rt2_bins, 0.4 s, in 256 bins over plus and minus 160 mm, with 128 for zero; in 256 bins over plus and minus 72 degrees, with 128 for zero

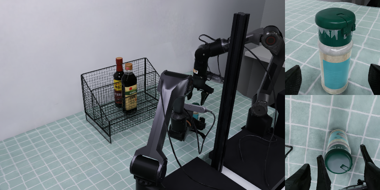R 225 -167 127, 3 3 -100, -98 -18 -4, 61. L 214 -145 44, 42 -86 -28, -90 -44 0, 74. Camera -473 694 735, 69 -55 -48, -62 -78 0

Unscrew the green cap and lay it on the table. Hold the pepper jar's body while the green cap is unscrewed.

0 126 127 113 128 129 129 101 134 115 124 126 127 128 66
